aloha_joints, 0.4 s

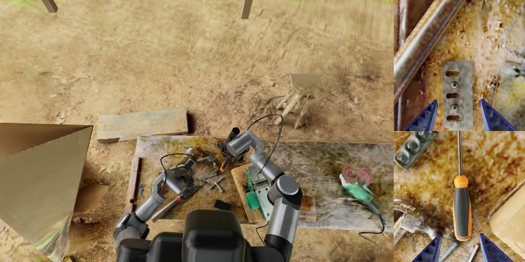R joints -78 -40 65 -63 -79 75 -21, 488 -147 100, 13 5 -99, -48 -87 -11, 44. L joints -27 21 -28 -103 24 83 82, 395 74 24, 34 -24 -91, -56 -83 1, 49. Camera 73 20 1327, 43 1 -91, 4 -100 1
[-0.472, 0.370, -0.490, -1.792, 0.414, 1.445, 1.437, 0.47, -1.354, -0.704, 1.135, -1.105, -1.386, 1.318, -0.374, 0.42]

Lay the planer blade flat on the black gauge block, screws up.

[-0.477, 0.365, -0.500, -1.750, 0.407, 1.409, 1.440, 0.46, -1.354, -0.704, 1.135, -1.105, -1.386, 1.318, -0.374, 0.43]
